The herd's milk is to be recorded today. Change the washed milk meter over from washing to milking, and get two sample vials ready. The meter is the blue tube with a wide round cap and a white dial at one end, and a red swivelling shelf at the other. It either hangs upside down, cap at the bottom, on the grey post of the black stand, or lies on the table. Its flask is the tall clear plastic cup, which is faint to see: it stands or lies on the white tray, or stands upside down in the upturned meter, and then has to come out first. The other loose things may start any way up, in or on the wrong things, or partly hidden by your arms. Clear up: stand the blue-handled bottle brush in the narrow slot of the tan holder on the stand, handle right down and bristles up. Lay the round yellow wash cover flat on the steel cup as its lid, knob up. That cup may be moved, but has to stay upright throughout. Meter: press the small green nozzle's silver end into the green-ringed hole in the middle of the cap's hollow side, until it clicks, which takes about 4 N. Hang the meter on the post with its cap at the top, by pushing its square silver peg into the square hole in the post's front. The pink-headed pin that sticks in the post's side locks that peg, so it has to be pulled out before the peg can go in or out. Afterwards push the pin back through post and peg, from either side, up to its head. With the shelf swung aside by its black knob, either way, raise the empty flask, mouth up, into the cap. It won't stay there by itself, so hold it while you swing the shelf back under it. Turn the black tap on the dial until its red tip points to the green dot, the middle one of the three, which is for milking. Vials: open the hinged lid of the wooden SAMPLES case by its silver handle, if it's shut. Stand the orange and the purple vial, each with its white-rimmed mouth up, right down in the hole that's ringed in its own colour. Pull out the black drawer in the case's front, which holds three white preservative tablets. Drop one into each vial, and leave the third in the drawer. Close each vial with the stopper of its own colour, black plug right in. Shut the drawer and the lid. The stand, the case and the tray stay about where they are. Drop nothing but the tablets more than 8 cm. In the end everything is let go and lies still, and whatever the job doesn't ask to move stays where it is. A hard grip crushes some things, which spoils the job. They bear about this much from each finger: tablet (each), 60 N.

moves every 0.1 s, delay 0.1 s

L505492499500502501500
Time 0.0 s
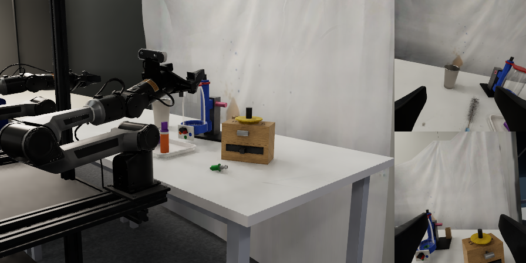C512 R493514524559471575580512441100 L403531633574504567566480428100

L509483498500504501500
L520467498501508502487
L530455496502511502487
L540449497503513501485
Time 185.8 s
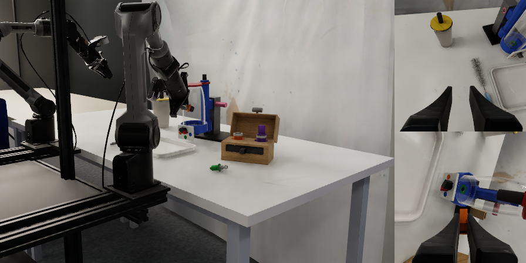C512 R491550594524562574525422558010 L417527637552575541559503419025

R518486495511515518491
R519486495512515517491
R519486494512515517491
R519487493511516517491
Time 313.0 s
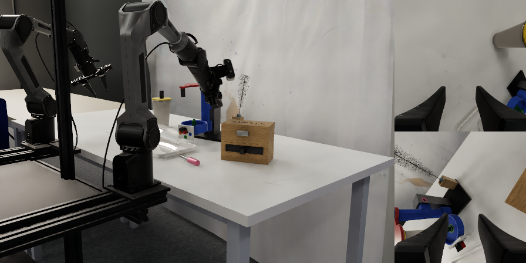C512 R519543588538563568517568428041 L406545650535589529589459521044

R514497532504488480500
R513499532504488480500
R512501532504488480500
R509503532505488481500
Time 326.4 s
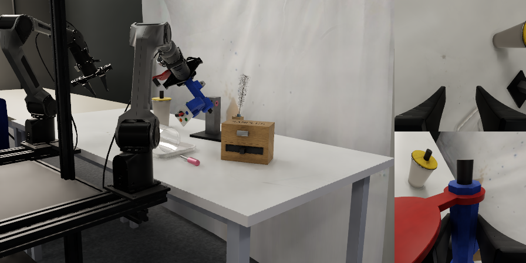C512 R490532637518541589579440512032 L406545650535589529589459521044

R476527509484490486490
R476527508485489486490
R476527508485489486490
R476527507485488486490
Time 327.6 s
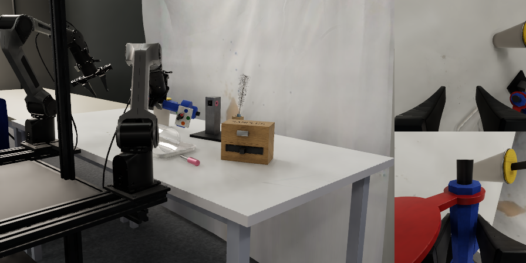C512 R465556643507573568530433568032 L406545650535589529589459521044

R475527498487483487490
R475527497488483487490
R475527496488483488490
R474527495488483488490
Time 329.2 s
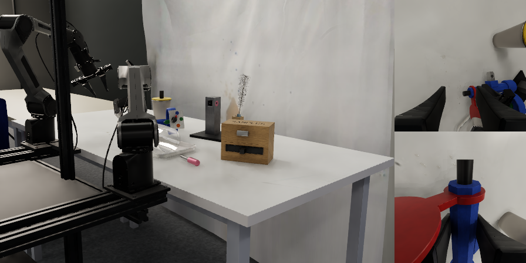C512 R446578642503587550480452585032 L406545650535589529589459521044

R501507498
R501504498
R501504498
R501504498
R501504498
R501504498
R501504498
R501504498
R501504498
R501504498
R501504498
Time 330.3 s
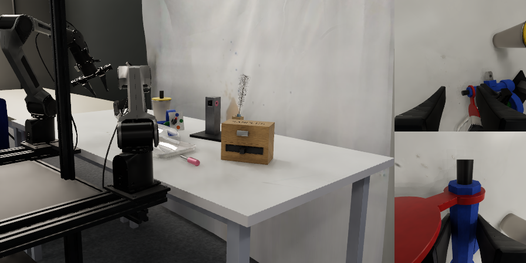C512 R446579642502587550480452585032 L406545650535589529589459521044

R501502498
R501501498
R502500499
R502500499
R502500499
R502500499
R502500499
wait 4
R501503499
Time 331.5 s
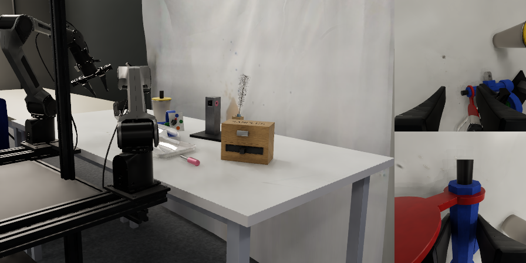C512 R446580642503587549479453586032 L406545650534589529589459521044

R501506499
R501506499
R501508500
R500508501
R500507501
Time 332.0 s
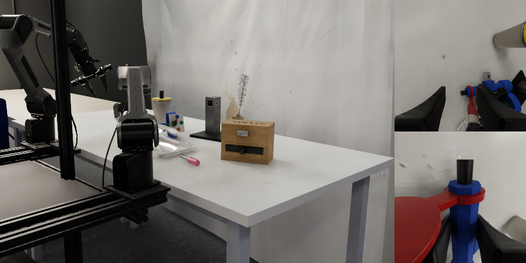C512 R446581641503588548479453586032 L406545650534589529589459521044

R500506500
R500504500
R500503500
R500502501
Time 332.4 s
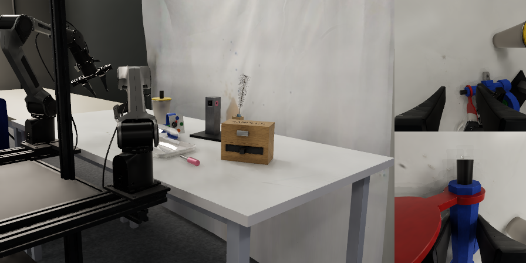C512 R446583641503588548479453586032 L406545650534589529589459521044

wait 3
R500501501
R500500501500500500516
R500500501500500500516
R500500501500500500513
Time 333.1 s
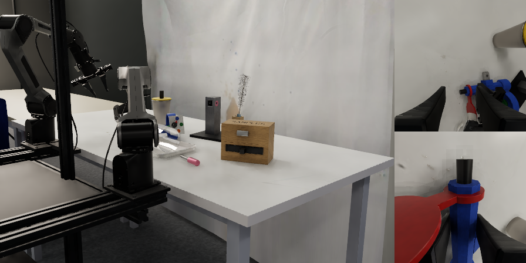C512 R446582642503587549479452585046 L406545650534589529589459521044

R500503499
R500505497
R500506497
R500506497
R500501494
R500497491
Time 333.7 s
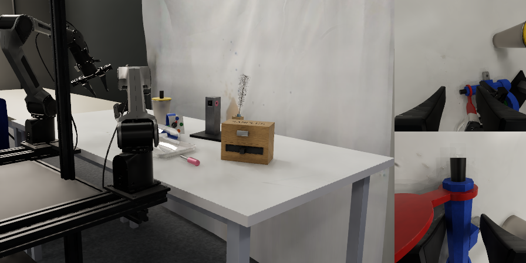C512 R446581642503587550479452585047 L406545650534589529589459521044

R500488486
R500481483
R503476478498503502500
R506473474498506503500
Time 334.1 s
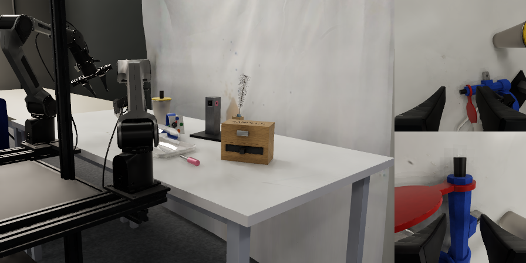C512 R446575639503587550478452585047 L406545650534589529589459521044

R512475471497510505500
R516478469496513507500
R516485472496513507500
R521488470495516508500
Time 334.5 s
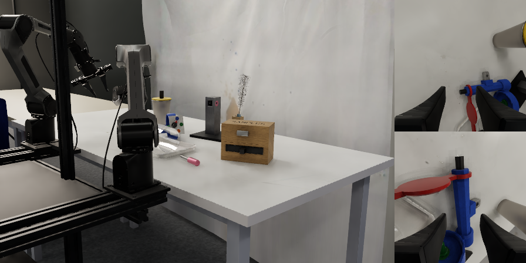C512 R448564631504587550488451586047 L406545650534589529589459521044

R523489466495518509500
R520494470495516508500
R520494469495517509494 L503498501501503502500
R521494467495519511494 L506496501501506504500
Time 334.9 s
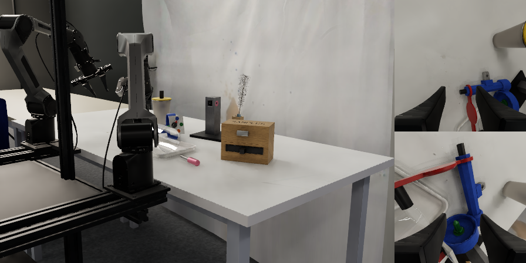C512 R455557623506587548505451587046 L406545650534589529589459521044

R523494464495522512495 L511493501502512507500
R523495464495523513500 L517492501501516509500
R521497466495524513500 L519494500501519512500
R520499467495524513500 L520496499501520513500
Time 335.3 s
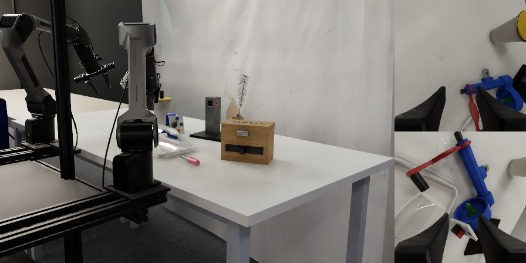C512 R462552613507589546529454584040 L409543651532591527593465508044

R519501469495524512500 L520499498501521514500
R518503471496524512500 L520501497501521514500
R517504473496524512495 L520504496502520515500
R516505475496523513495 L520505496502520515500
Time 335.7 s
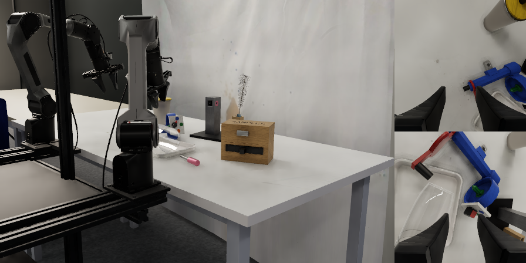C512 R468549605508590543554459574038 L416542651524594523597479486044

R516506476496523513500 L519507496502519515500
R515507477496523513500 L519509495502519515500
R515508478496524512500 L520511494502520515500
R514508479496524512500 L520512494503520515500
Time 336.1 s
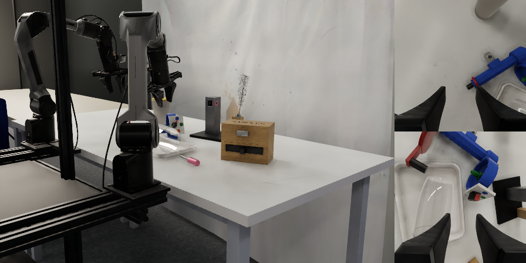C512 R473548598508591541576468556035 L423545650513597522592496462044

R514508479496524512500 L520513493503519515500
R513508480496524512500 L520514492503519515500
R513509480496524512500 L520516491503519515500
R512510480496524512500 L519517490504519515500
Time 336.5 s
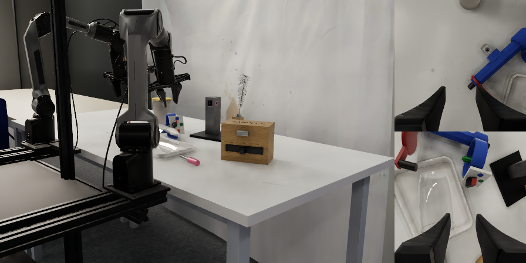C512 R478548594509592539589475537035 L429549648504597523583510445044

R512510480496524512500 L519518489504519515500
R511510480496524512500 L519519489504519515500
R511510480497524512500 L518520488504519516500
R510510479497524512500 L518521487505519516500
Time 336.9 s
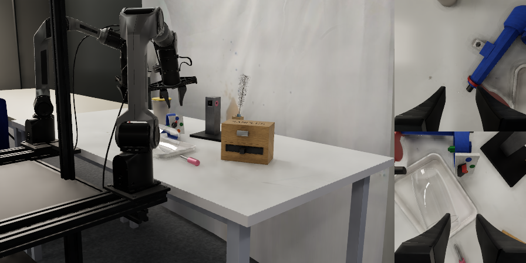C512 R482549589509593536598486510035 L436556644494596529564526428044

R510511479497524512500 L517523486505519515500
R509510479497524512500 L517524486505518515500
R508511478496524512500 L515525486505518514500
R507510479496522511500 L513524486505517513500
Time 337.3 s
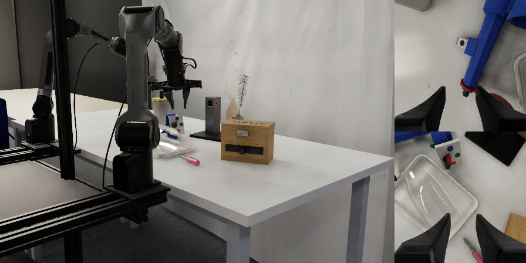C512 R485550585509594534599495488035 L441563640486593535545537419044

R504510483496516509500 L509517490504512510500
R503509483497515508500 L506516494503509507500
R502510483497514508500 L505515497502507505500
R502509483497514508500 L504515498502506504500
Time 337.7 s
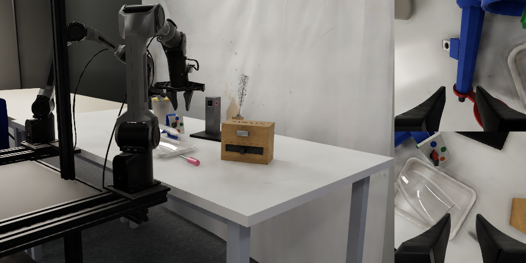C512 R488550580508594532596502471035 L443569637481590540529544415044

R501509486497512507500 L503514498502505504500
R501508486497511506500 L502510498501504503500
R501509486497511506500 L500507498500502502500
R501509485497511507500 L499505498
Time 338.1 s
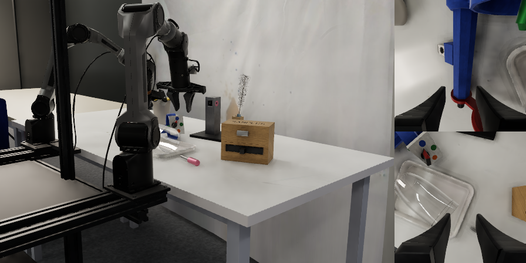C512 R489551578508595531591506459035 L445572637481589542525546415044

R500509485497511507500 L499504498
R500508486497510506500 L499504498
R499508489497508505500 L499504498
R498507491497505504500 L499504498
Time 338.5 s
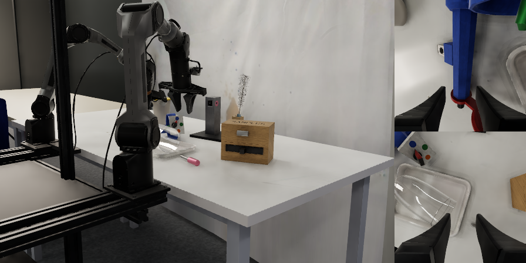C512 R489551575508595530586509450035 L445572637482589542524546414044

R498507492497503504500 L499504498
R498507493497502503500 L499503498
R498508493497502503500 L499502498
R497508493497502503500
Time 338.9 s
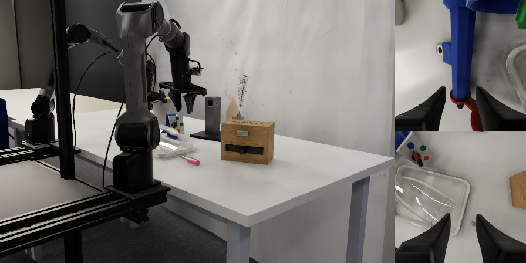C512 R490551575507595530585510449035 L444573637481589542524546414044

R497507493497502503500
R498507494497502503500
R498507494497501503500
R498507494497501503500
R498507494497501503500
R497507494497502503500
R497507494497502503500
R498507494497502503500 L499503502
R497507494497501503500 L499506503
R497507494497501503500 L498511506
R497507494497501503500 L497513509
R497507494497502503500 L498511508
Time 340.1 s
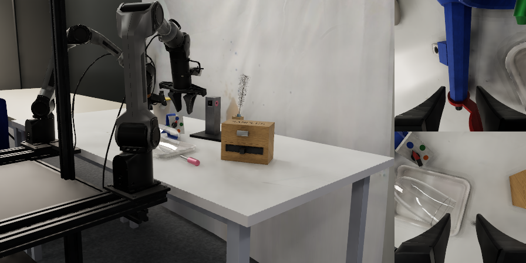C512 R490551575507595530585510449035 L444575637480588542521546414044

R498507494497502503500 L498509508
R498507494497501503500 L497508508
R497507494497501503500 L497508508
R497507494497501503500 L497508508
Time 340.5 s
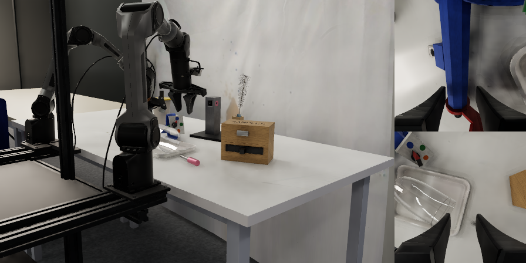C512 R490551575507595530585510449035 L443579638481589542521546414044

R497507494497502503500 L498507508
R498507494497502503500 L498507507
R498507494497502503500 L498507507
R497507494497501503500 L498504506
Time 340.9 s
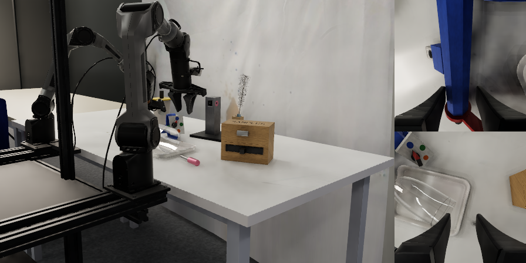C512 R490551575507595530585510449035 L443581640481589542521546414044

R497507494497501503500 L498502505
R498507494497501503500 L498500504500499500460
R498507494497502503500 L499500503500499500460
R497507494497502503500 L499500502500499500468
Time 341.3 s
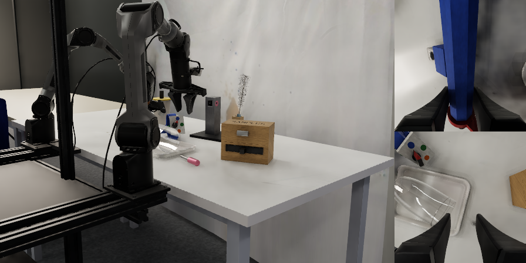C512 R490551575507595530585510449035 L443582640481588543521546414032

R497507494497502503500 L499500502500499500468
R497507494497501503500 L499500502499498500468
R497507494497501503500 L499500502
R497507494497501503500 L499500502
R498507494497501503500 L499500502
R497507494497502503500 L499500502
R497507494497502503500 L499500502
R497507494497501503500 L499500502
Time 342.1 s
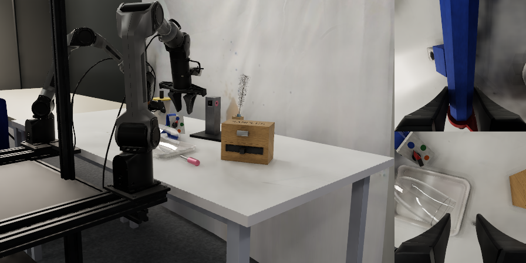C512 R490551575507595530585510449035 L443582641481588543521546414032

R497507494497501503500
R497507494497501503500
R497507494497501503500
R498507494497502503500
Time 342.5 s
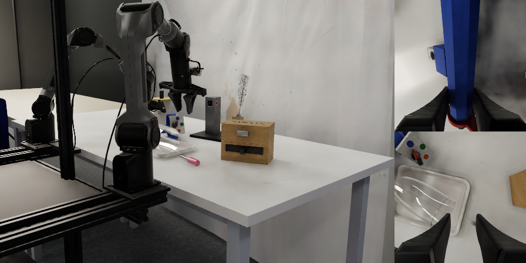C512 R490551575507595530585510449035 L443582641481589542522546414032

R498507494497502503500
R497507494497502503500
R497507494497501503500
R499508492497504504500 L500496500
R500509490496507505500 L499493500
R502512487496514507500 L500485500500500499490
R503513484496519509500 L501477500
R504515482496522511500 L509470502501502494490
R505514482496523511500 L519464505501503488490
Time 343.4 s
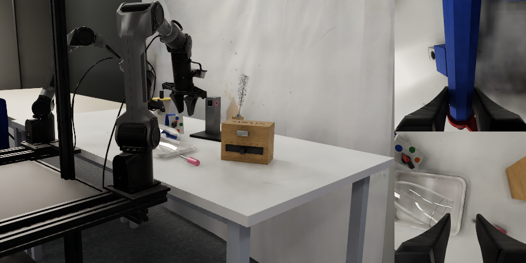C512 R491553572507596528577513437035 L441580641478589540522545413032

R504514482496523511500 L531460508501503481490
R503514481496523511500 L538459509501504477490
R501512485496517508500 L532468506501504481490
R500512485496517508500 L535467505501506480490
